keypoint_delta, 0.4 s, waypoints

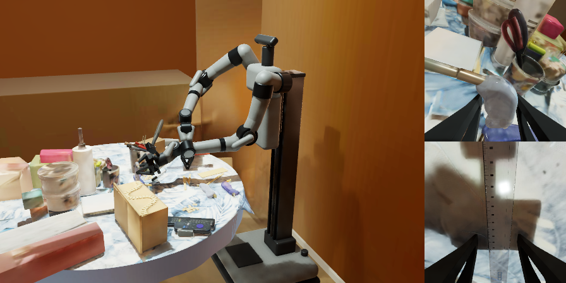R -127 812 1875, 0 100 1, 11 1 -99, 50. L -332 730 1642, -92 31 -24, -35 -35 87, 41. Camera 825, 0 34 94, 100 0 0

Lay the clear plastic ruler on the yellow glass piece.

R500502500502500498502499498 L510505499516518463488490535
